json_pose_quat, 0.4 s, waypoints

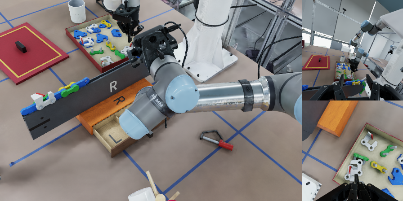R 239 -242 70, 8 6 -100, 42 -91 -2, 0. L 452 95 367, -41 -88 -23, -89 33 31, 69. Camera 936 621 904, -47 -46 -75, -75 66 7
{"right": {"position": [0.239, -0.242, 0.070], "rotation": [0.022, -0.976, -0.215, -0.044], "gripper": 0.000}, "left": {"position": [0.452, 0.095, 0.367], "rotation": [0.571, 0.524, -0.584, 0.243], "gripper": 0.069}}

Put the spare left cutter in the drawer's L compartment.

{"right": {"position": [0.240, -0.242, 0.065], "rotation": [0.020, -0.976, -0.214, -0.044], "gripper": 0.040}, "left": {"position": [0.452, 0.095, 0.365], "rotation": [0.574, 0.520, -0.584, 0.242]}}
